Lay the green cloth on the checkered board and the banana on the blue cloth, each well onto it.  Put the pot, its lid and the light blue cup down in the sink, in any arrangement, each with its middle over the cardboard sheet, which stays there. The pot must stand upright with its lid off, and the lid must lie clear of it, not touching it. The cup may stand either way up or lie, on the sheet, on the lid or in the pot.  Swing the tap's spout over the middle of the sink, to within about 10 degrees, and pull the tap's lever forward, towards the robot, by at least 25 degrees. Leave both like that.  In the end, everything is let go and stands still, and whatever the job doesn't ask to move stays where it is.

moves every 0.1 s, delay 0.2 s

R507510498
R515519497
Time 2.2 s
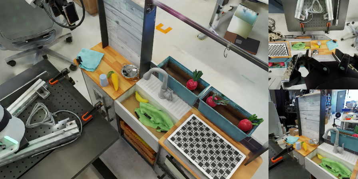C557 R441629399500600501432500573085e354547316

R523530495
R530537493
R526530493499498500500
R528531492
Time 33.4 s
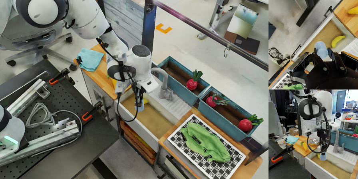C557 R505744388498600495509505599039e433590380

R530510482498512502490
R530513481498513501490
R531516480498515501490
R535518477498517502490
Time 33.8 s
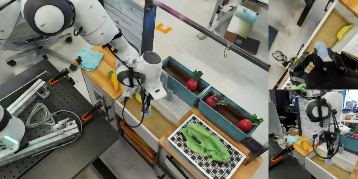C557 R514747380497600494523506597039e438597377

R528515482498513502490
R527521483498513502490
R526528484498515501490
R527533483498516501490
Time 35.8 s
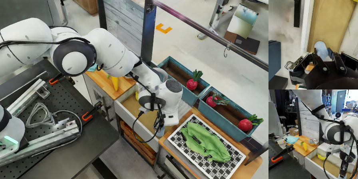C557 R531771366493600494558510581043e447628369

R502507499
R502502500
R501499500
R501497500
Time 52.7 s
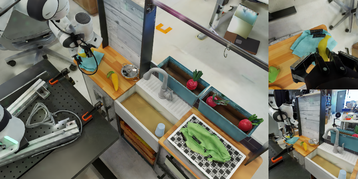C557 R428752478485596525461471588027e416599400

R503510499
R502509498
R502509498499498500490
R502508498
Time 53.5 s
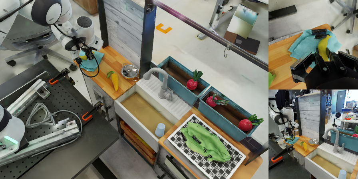C557 R429758478485596525459471587035e417605401

R502499497
R502499497
R502499497
R501499498
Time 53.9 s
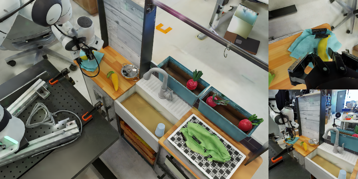C557 R429758478485596524459472587043e417605401

R501498499
R500498499
R499498499
R499498499
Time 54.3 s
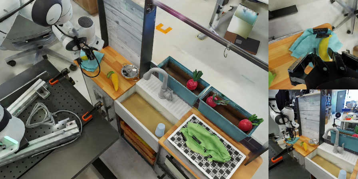C557 R429758478485596524459472587043e417605401

R499498499
R499498499
R499498499
R500498499
R500498499
R500498499
R500499499
R500499498
R500500498
R499500498
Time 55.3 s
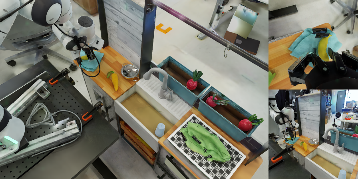C557 R429758478484596524459472587043e417604401

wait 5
R500492500499502499500
R500484499499503497500
R501470497498505495500
R502458496497507493500
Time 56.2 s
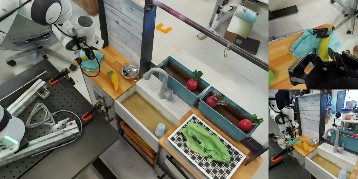C557 R429757478485596523458473587043e415602401

R514458490497508492500
R525463485497509491500
R530472481497509492500
R536484478497509493500
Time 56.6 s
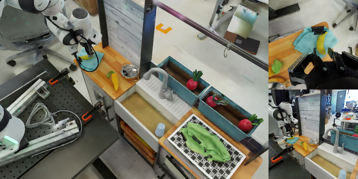C557 R432747477493598521460478589043e409595402

R538492478497509493500
R539497479498508493500
R540499481498508493500
R540499483499507493500
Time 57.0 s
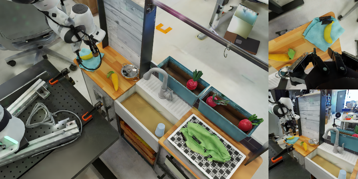C557 R446741469504599517466486593043e405588401

R540499484499507493500
R540499485499507493500
R541499485499507492500
R540500486499506492500
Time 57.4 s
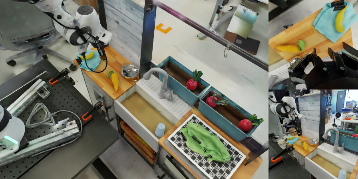C557 R459739462511599513472491596043e405588401

R541502487499506492500
R541503487499506492500
R540505489498505492500
R530508494499504493500
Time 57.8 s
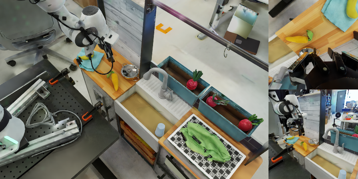C557 R471737455519598509478495597043e405588401

R526510498499503494500
R523511501500502495500
R522511501500502495500
R521511502500501495500
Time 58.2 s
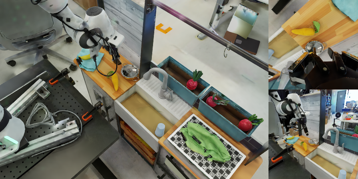C557 R479735451523597507482498598043e405588401

R519511503500501495500
R516512504500501496500
R514512505500500496500
R513512505500500496500
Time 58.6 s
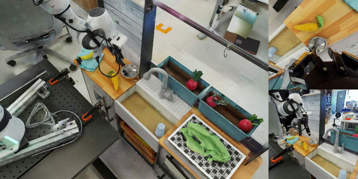C557 R484735448526596505484499599043e405590402

R513511505500500496500
R513511506500500496500
R510511507500500497500
R508512508
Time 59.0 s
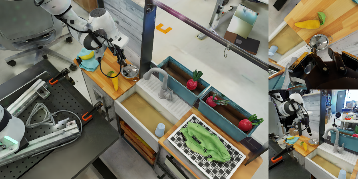C557 R487735447528596504486500599043e405591402

R505512508
R504512508
R504512508
R504512507
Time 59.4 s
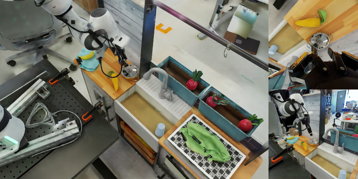C557 R488735447529596504486500599043e405592403

R503511506
R503509505
R502505504
R501501502
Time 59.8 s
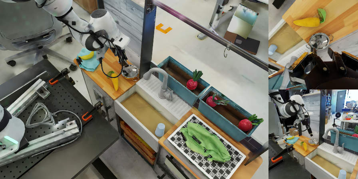C557 R488737448530595503486501599043e405593404

R500498501
R499497500
R499497499
R498498499
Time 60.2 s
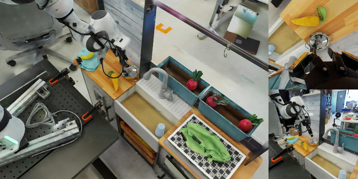C557 R489738449531595504486501599043e405595404

R498498499
R498498499
R498498499
R498498499
R498498499
R498498499
R498498498
R498499498
R498499498
R498500498
hold
